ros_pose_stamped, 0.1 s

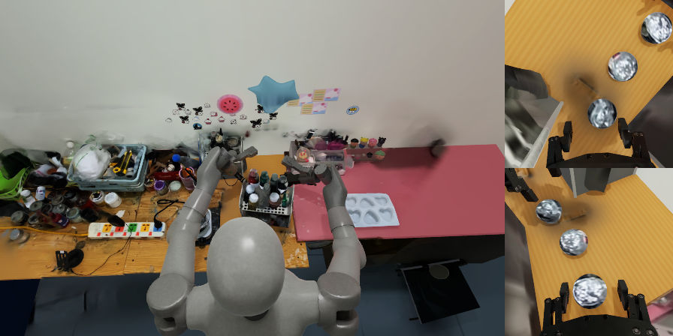R 594 -130 52, 29 69 -67, 92 -38 0, 61. L 596 56 67, 16 -33 -93, -78 -62 8, 59. Camera -87 -15 1191, 56 2 -83, 0 -100 -3
right_pose: {position: {x: 0.5941, y: -0.1301, z: 0.0518}, orientation: {x: -0.759, y: -0.507, z: -0.340, w: 0.225}}
right_gripper: {position: 0.0606}
left_pose: {position: {x: 0.5955, y: 0.0560, z: 0.0671}, orientation: {x: 0.888, y: -0.420, z: 0.147, w: 0.116}}
left_gripper: {position: 0.0587}

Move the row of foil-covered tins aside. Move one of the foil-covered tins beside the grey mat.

right_pose: {position: {x: 0.5930, y: -0.1229, z: 0.0350}, orientation: {x: -0.760, y: -0.506, z: -0.338, w: 0.228}}
right_gripper: {position: 0.0605}
left_pose: {position: {x: 0.5926, y: 0.0442, z: 0.0455}, orientation: {x: 0.902, y: -0.397, z: 0.129, w: 0.111}}
left_gripper: {position: 0.0579}
